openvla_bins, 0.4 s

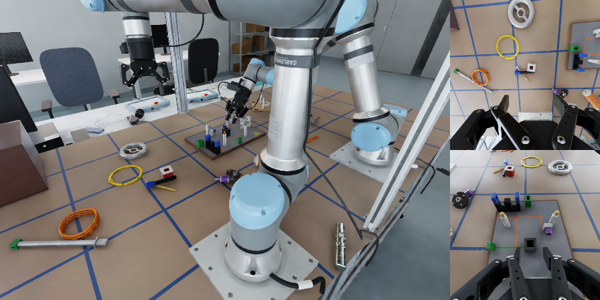R 28 -154 1141, -43 89 13, -64 -41 65, 47. L -251 -177 732, 3 91 41, 81 -26 53, 87. Camera 579, -1 -84 -54

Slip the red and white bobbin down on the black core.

124 138 131 128 128 128 135 128 128 128 128 128 128 255
